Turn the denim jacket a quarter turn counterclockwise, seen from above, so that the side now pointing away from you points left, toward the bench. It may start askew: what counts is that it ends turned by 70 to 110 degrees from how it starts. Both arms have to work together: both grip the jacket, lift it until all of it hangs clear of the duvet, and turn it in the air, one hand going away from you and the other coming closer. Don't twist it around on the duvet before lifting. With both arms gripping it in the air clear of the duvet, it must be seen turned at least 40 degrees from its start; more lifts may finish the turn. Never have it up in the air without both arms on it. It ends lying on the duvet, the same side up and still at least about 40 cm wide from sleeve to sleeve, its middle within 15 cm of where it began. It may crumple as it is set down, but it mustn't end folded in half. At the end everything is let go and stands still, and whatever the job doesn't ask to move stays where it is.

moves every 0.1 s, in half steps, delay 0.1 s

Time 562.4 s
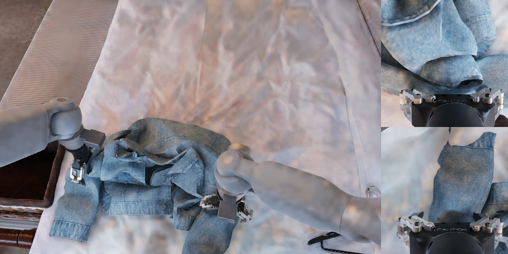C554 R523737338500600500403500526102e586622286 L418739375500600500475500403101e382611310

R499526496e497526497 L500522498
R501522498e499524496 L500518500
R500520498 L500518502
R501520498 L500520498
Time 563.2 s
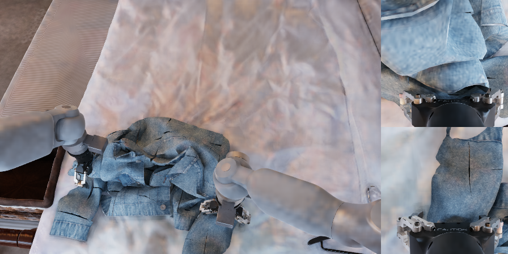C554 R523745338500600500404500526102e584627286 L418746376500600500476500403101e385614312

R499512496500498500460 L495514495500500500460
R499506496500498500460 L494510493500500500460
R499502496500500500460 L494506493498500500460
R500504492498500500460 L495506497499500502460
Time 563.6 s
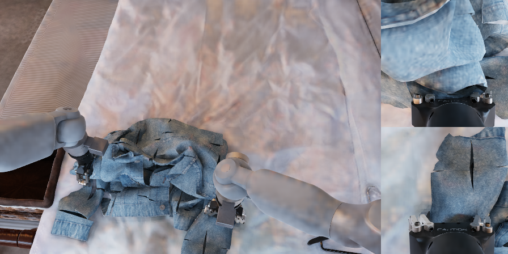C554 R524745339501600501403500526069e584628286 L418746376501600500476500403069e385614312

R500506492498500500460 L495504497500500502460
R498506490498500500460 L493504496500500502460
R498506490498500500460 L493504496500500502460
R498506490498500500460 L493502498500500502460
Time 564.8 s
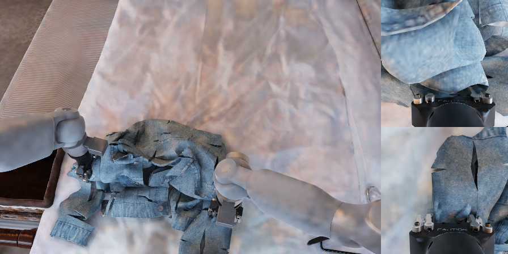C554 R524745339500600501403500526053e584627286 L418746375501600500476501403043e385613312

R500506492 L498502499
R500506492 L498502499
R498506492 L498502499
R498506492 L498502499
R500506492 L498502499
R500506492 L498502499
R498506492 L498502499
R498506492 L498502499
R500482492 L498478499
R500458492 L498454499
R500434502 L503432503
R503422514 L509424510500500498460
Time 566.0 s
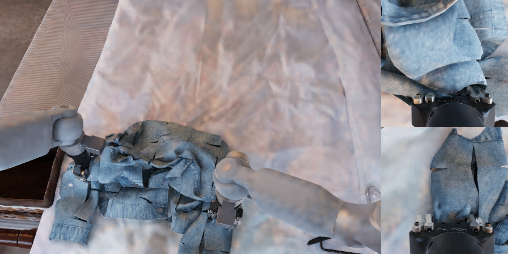C554 R523741336500600499403500526053e586625286 L417741374500600499476499403040e383611311

R504416517504498501490 L510418516501500496462
R507416519 L512414522505500495464
R510410524506500500490 L513408526505500495464
R511406528509500502490e521460486 L516402529507500494464
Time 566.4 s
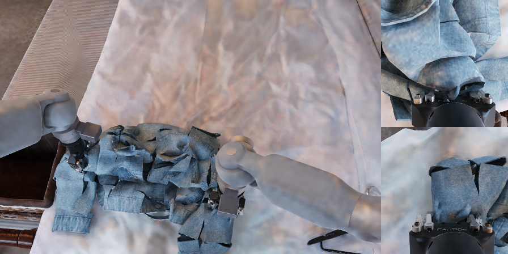C554 R522723339498600500403498526053e589616285 L418725374501600497476498403036e380603308

R510404531509498502490 L519398536509500494490
R508404531509498502490 L519398534509500494490
R511400534511500503490 L519396536511498493490
R513400534512500505490 L517394535512498491490
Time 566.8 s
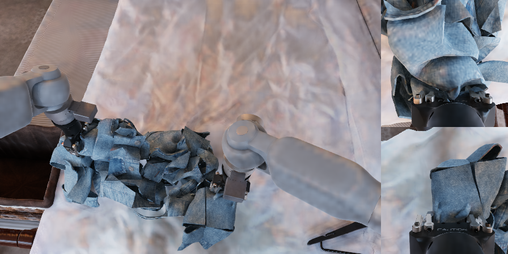C554 R523705343495600505403494525052e593608282 L421707379504600501476502403036e377597304

R513402534512500507490 L517394537516500490490
R510402532512500507490e518448475 L517394537518500489490
R512402532513500509490e520448472 L517396535518500489490
R512402532515500509490 L515398533520500489490
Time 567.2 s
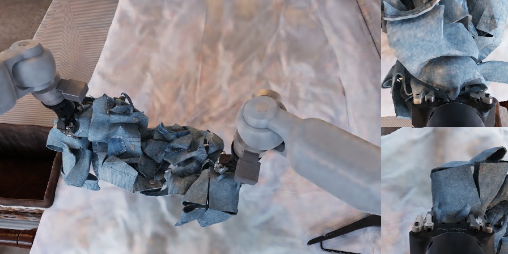C554 R523689348489599511404486525052e596601278 L422690383509599509477511403035e373592300

R513416528512502507490 L514412530518500491490
R508426525512500507490 L513422526515498492490e491476480
R508458516507500504490 L511450518509500494490e497482488
R506480509 L505474513505500497490
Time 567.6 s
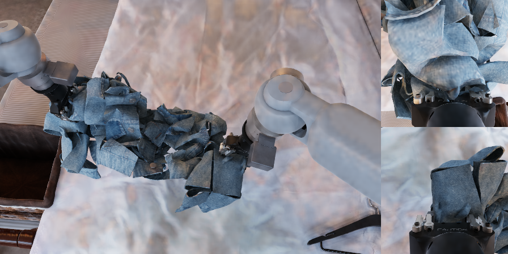C554 R524674352483597518405479523052e599595274 L424675388514597519478522405035e370589295

R505492503 L504488507
R505492505 L504488507
R505492505 L504488507
R507492504 L506488507
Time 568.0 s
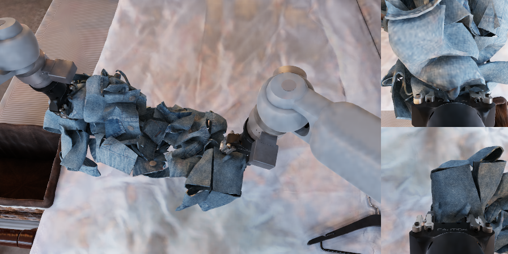C554 R524674352482597518405478523052e599595273 L424676388514597519478522405035e370588295

R505494505 L504488507
R505496503 L503492505
R502498501 L503494503
L502496501
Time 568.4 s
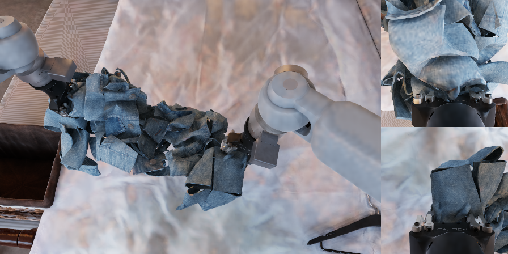C554 R525673353483597518405478523052e600595273 L425674389515597520479523405035e370588295

hold
hold
hold
hold
R501500529506498492490 L495500481497494497490
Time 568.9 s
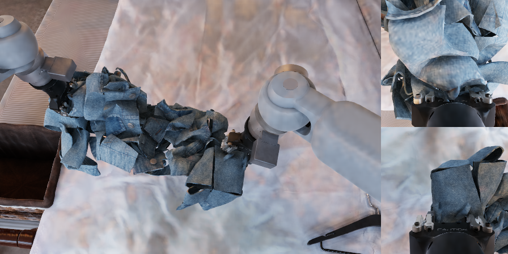C554 R525673353483597519405479523052e598595274 L425674389515597520479523405035e369589294

R500500556511496487490 L492500459494486493490
R492500568513496486490 L488502445491484490490
R493502572513496486490 L492504442491484488490
R492504568513496486490 L493502446491484490490
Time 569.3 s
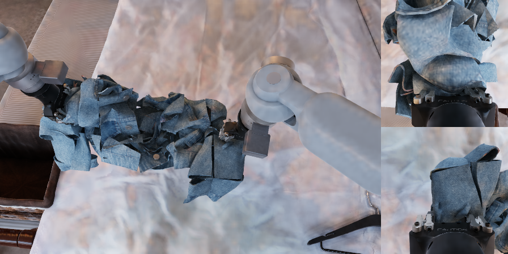C554 R525672366493596528403487519052e593594279 L422674380519597518492520402035e364591288

R488504567513494486490 L497502445491486488490
R484504568514494488490 L500502442491486488490
R483504570514492488490 L498504443491486488490
R488506542509494494460 L505502462494494491490
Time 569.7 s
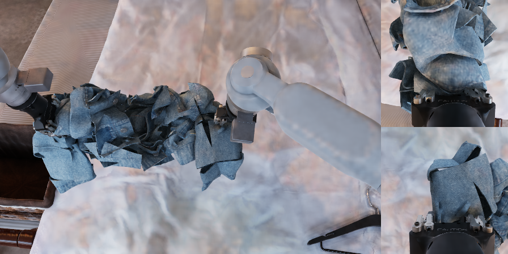C554 R524672380501593538401496513050e585594285 L421674370525596515505514401035e358595280

R482506544511494495460 L507502463493494489490
R476504560516488492460e468498520 L511500454490492486490e483510467
R468506562516486492490e462498522 L510502450490492484490e481514464
R468504562517484494490 L513500453492494485490
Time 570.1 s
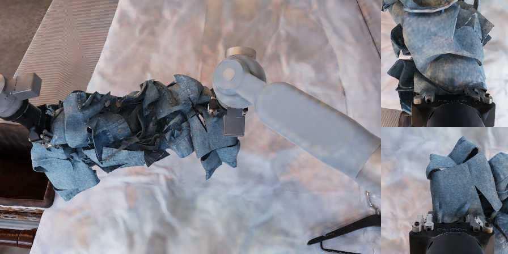C554 R520673391502588548400500505049e580595289 L422674362532594512512508401035e355599274

R465502565517482496490 L517502452490496484490
R469508549514484497490 L520502458490498486490
R467508548516482496490 L519502460492496485490
R463508557519480495490 L522502455492494484490
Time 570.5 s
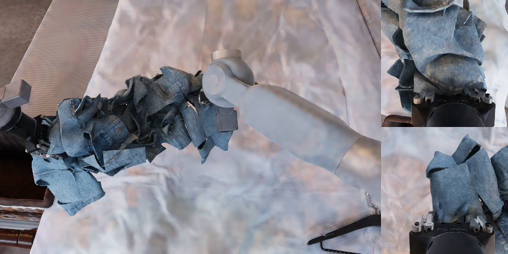C554 R514672403498581559400504491049e574596293 L424674355541591508516502401035e352604268

R468512543514486497490e472500513 L520502464492496485490
R465516542514482497490e474502513 L523506467492494485490
R462512553523476494490 L528510464492488484490
R479512532514488497490 L519508470493492489490
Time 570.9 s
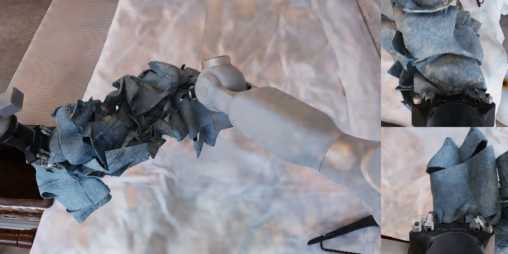C554 R505672414490571569403509477048e570598295 L428675349550586508524495403035e350609263

R481526523511486495490 L520514474493492489490
R468522539521478495490 L529520474492486484490
R464534538521474495490 L531526467491484482490
R464538536521474495490 L531526467492482484490
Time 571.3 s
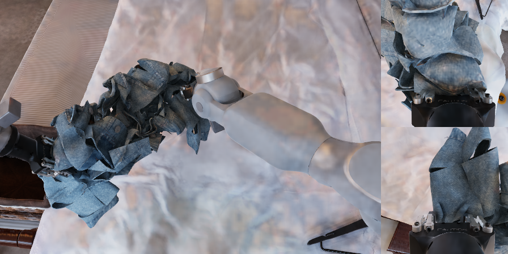C554 R497677419480563575409516463047e567602297 L432679346557582510533489406035e349615257

R468532539523476494490 L533524467492482484490
R470534538523476492490e480554509 L535524467491484482490
R473536540523476492490e478562510 L537526468491484482490
R477540541521476495490 L537526468490482484490
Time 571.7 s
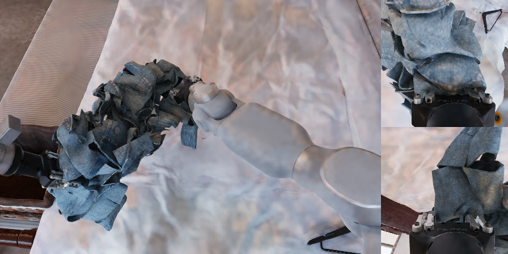C554 R486681426465549580419527448047e562610299 L437684342564575516546481413035e348621249

R492550535519478487490 L539536466488478486490
R507560529518482481490 L538544470489474490490
R527568518513488478490 L538552470486474495490
R544572510508494475490e493546498 L538556470483476498490
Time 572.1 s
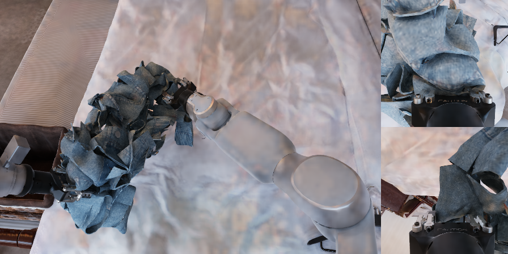C554 R480691430455543578432541439048e556619300 L442694339563574525562472427034e348622246

R558568500502496475490e509534494 L546556468482478500490
R569568495496498476490 L553554464480478501490
R558540500498500482490 L540530471488490501490
R561532495493502481490 L544522468488496501490
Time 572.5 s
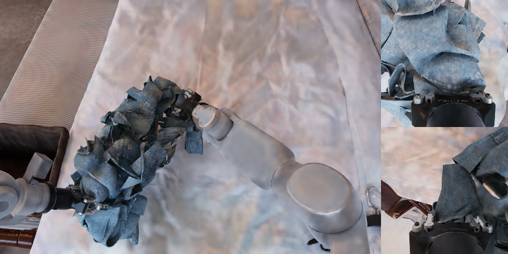C554 R486702428458549576442550435048e556622300 L448704335557578526573466441035e348617252

R575538485486500477490 L556528467482490500490e513452575
R561526489490500484490e523498494 L547522466485496500490
R554522486488500484490e523502494 L546524462484500504490
R563532478482500484490 L551534456479496507490
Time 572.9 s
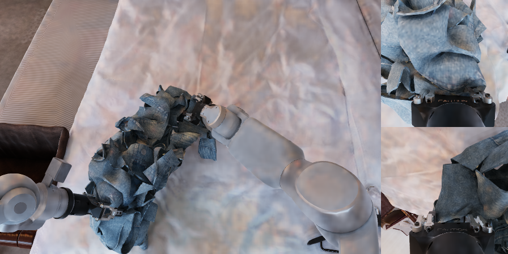C554 R497708424464561570450551430048e559620299 L457707333555580523577461450035e351610265

R552522487486500487490 L542532454483502506490
R555518490488502486490 L536536454484502510490
R559526481486502485490 L547538455483500513490
R549524483489502488490 L543530456486504512467e558458591
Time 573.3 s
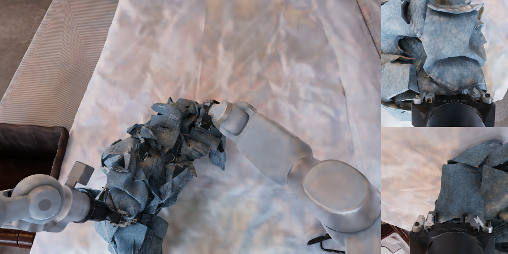C554 R507713420471572563455548425046e561619299 L466713326549586514581461455033e359602282

R549526483489502488460e511508495 L539532457487506514467e569460594
R552536477484500487460e509514496 L543538456484506520467
R547536480487502491460 L540538461487504522490
R535536485490502492460 L532536469490502519490
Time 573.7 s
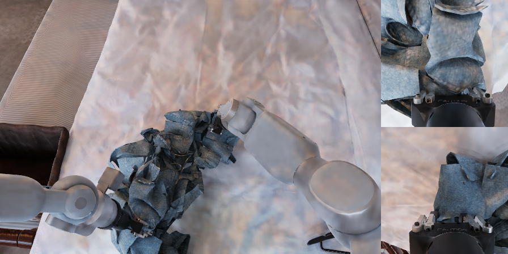C554 R517718417478579557458545421041e562620298 L474720319537593505584468457032e374596300

R519536487492502494460 L516532475492500518490
R508532492 L508528482494498518490
R498530492500498498462 L507526486496496516490
R500532492500498498463e499530496 L507526486495496514490
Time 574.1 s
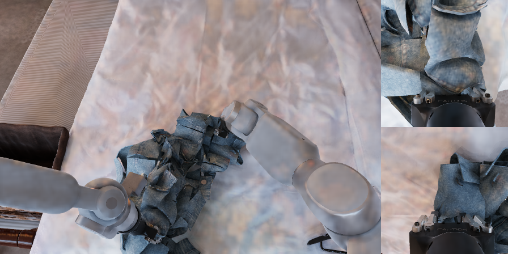C554 R521723416481581556459545421038e562622298 L476725318525597503589478460032e386595311

R500526492498500499463e501526496 L502518485496500507490
R501526489 L500516484496500507490
R506526490 L500518482497498511490e523522517
R506528490 L501520481497498511490e523526517
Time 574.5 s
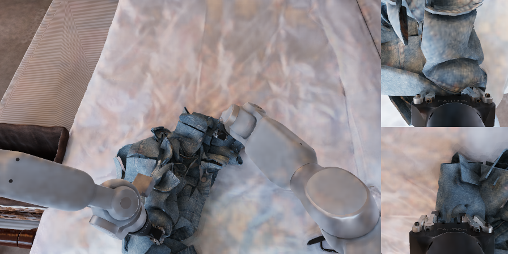C554 R520725416481581556459545421038e562625298 L476728317518598503591485462031e393596315

R506530490497500497490 L503522481494498510490
R505534488 L500522482494498510490
R507534488 L500522484496498509490
R507532488 L500516484496498507490e508528508
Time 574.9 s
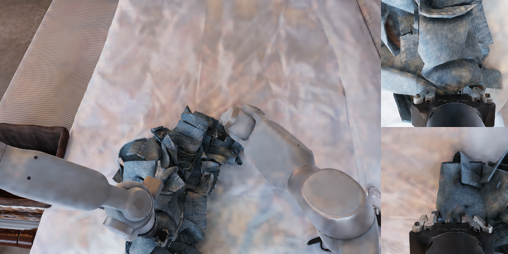C554 R520727416481581556459545421037e561626298 L477730317511599502593491464030e397599318

R509528487e503522495 L498512482e496526501
R509526485e505520495 L498510482
R511526485 L496508483
R511524485 L496508483
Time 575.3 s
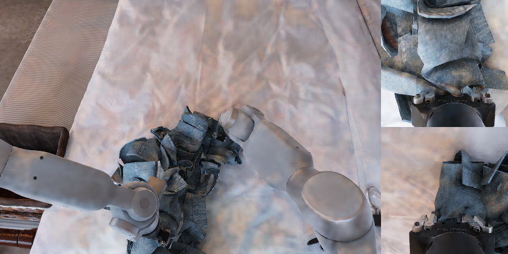C554 R520727417481580556460546421037e561628297 L478731317510599502593492465030e398601319

R511524485 L496510483
R511524485 L496510483
R511524485 L496508483
R511524485 L496508483
R511524485 L496508483
R511524485 L496508483
R511524485 L496508483
R511524487 L496508483
R511524487 L496508484
R511524487 L496508484
R511524487 L496508484
R511524487 L496508484
R511524487 L496506484
R511524487 L497506486
R511524487 L497506486
R511524487 L496506484
R511524487 L496506484
R511524487 L497506486
R509524487 L497506486
R509524487497500497540 L497506486498502500540
R511522485497500497540 L497506486498502500540
R509524485495500497540 L495506489498500500540
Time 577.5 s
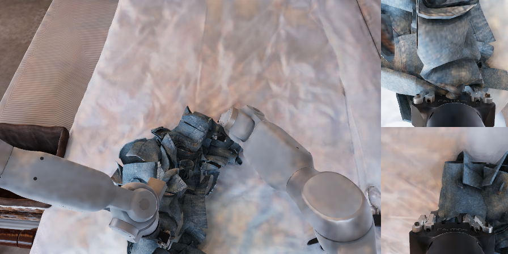C554 R521729416482581556460546421060e561628297 L477732315509600501593491464054e398602319

R500512492498500500540 L500500500500500500540
R492508494498498500526 L502498501500500500533
R492508492498498500515 L500500502500500500522
R495506495 L501500504500500500509
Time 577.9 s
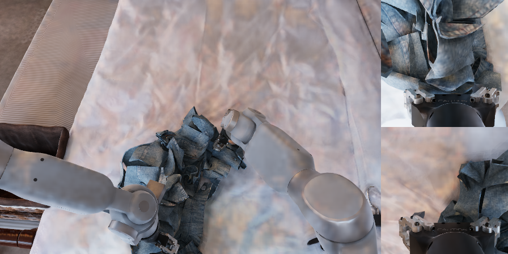C554 R522730415483582555460545420100e561629297 L477732314509600500593491464098e398602319

R495504497
R497502497
R498502499
hold
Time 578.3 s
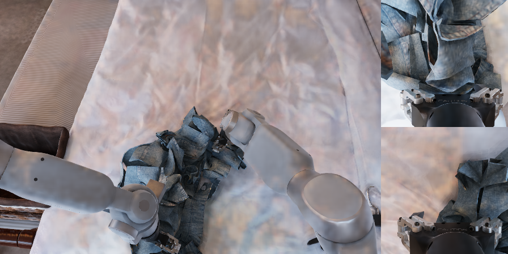C554 R521731414482582555460545420101e562628297 L477732315509600500593491464100e398601319

R504478491 L498476500
R507458480 L496450499
R514430474 L492426500501500496500
R517416471 L486414495500500494500e432476457
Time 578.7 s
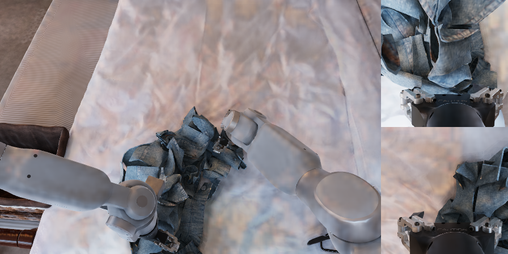C554 R523724410483582555460545420101e569623295 L476724314510600500593491464100e392598315

R523404469499498502500 L477406489502500491500e410482438
R528400470 L473404484501498487500
R535396475499500504500e564442466 L464406478500498484500
R535398477e557444463 L459410477501498479500
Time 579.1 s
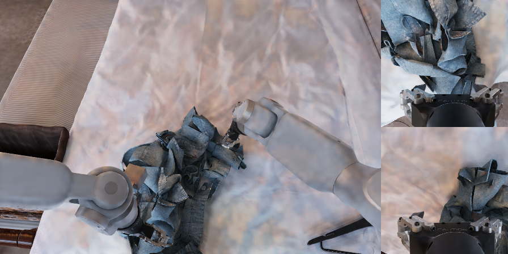C554 R528706404481583553460543419101e581610290 L470704311518598500592483464100e375595300

R539404482499498504500 L457418476501498479500
R536408481 L459422475500498482500
R532420486501500504500 L466434480500498484500
R526434487 L474446486500498485500
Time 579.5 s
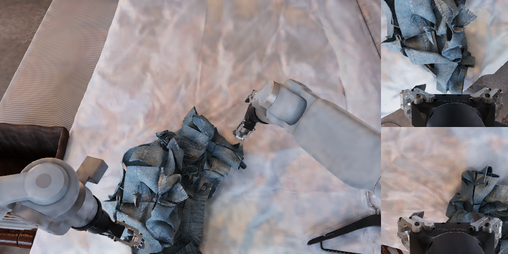C554 R536688400478582552460541418101e589601284 L461689306531595499589471465100e357600278

R515464492 L486470493502498491500
R504484499 L496490499
hold
hold
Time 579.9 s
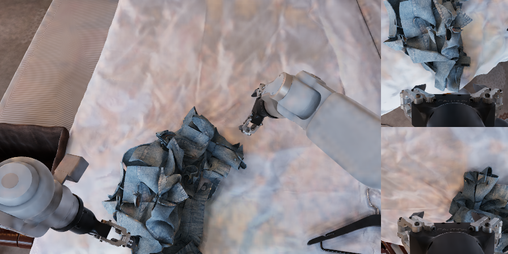C554 R538684400478582553460542418101e591598282 L459685305534594500588468466100e352604268

hold
hold
Le501506504
Le501508504
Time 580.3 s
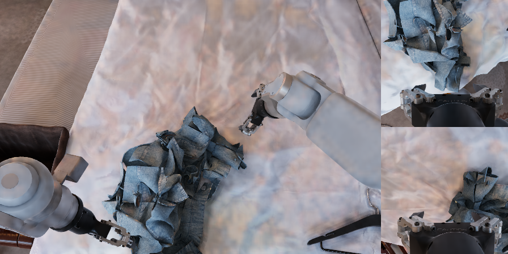C554 R537684399478582553460541418101e591598282 L459685305534594500588468466100e352603268

Le501508506
Le501508506
Le501510506
Le501510506
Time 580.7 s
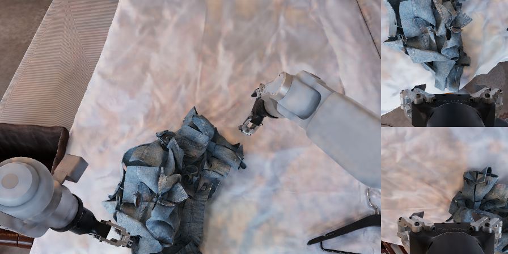C554 R537684399478582553460541418101e591598282 L459685305534594500588468466100e352602268

Le501510506
Le501512506
Le501512506
Le501512506
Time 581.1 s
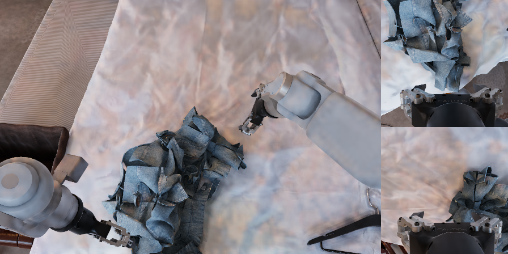C554 R537684399478582553460541418101e591598282 L459685305534594500588468466100e352602268

Le501512506
Le501512506
Le501512506
Le501512506
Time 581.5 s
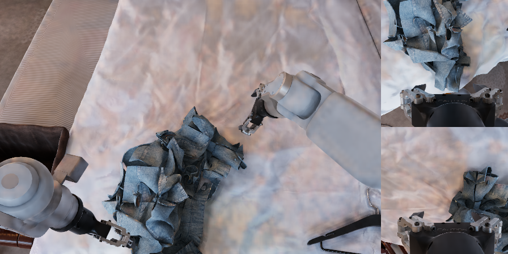C554 R537684399478582553460541418101e591598282 L459685305534594500588468466100e352602268

Le501512506
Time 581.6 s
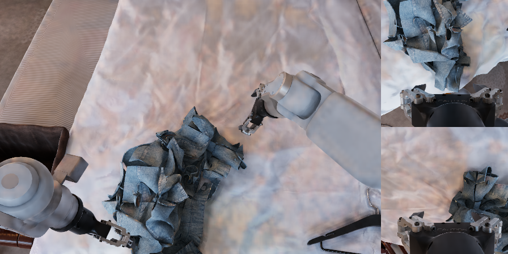C554 R537684399478582553460541418101e591598282 L459685305534594500588468466100e352602268

done
